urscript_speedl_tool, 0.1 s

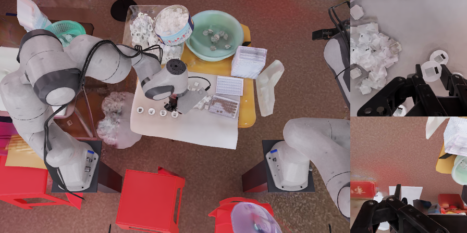R 535 821 618, -2 88 48, -100 -1 -3, 87. L -8 1155 488, 0 100 -2, -73 -1 -68, 32. Camera 1217, -2 93 36, 100 2 0

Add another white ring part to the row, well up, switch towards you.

speedl(in_tool([0.000, 0.000, 0.000, 0.00, 0.00, 0.00]), a=5) # right
rq_move(1) # right
speedl(in_tool([0.092, -0.002, 0.030, 0.02, -0.02, -0.49]), a=5) # left
rq_move(255) # left
